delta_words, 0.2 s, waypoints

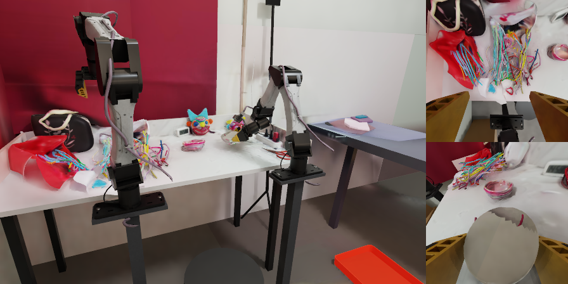R 103 398 1192, -89 42 -16, -8 21 97, 88. L -388 137 889, -18 88 43, 93 1 36, 94. Camera 452, 0 33 94, 100 -1 0

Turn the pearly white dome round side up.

R left 1 up 21 away 15 tipaway 5 ccw 1 tipright 12 close 4 L right 0
